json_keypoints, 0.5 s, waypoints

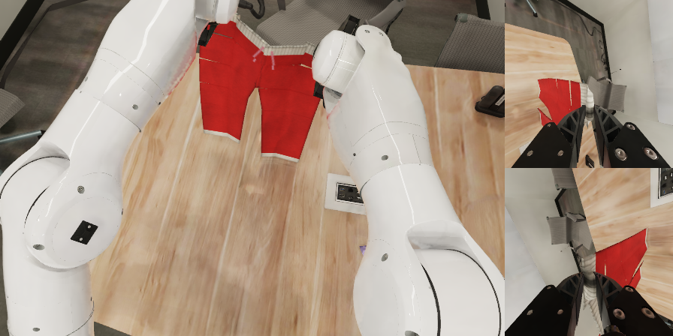R 657 -78 499, 74 12 -66, -67 23 -71, 15. L 659 138 573, 71 15 -69, 70 -13 70, 11. Camera 90 -53 1054, 45 10 -89, 21 -98 0
{"right": {"points": [568.2, -91.7, 578.8, 668.8, -81.5, 511.9, 645.4, -73.6, 487.1]}, "left": {"points": [573.8, 119.7, 655.5, 670.0, 135.4, 584.0, 648.3, 139.6, 562.3]}}

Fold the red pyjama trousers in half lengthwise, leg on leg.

{"right": {"points": [593.0, -93.2, 585.7, 692.4, -86.6, 518.1, 679.8, -83.7, 502.8]}, "left": {"points": [594.0, 129.9, 644.7, 687.9, 139.7, 570.0, 674.1, 141.3, 555.6]}}
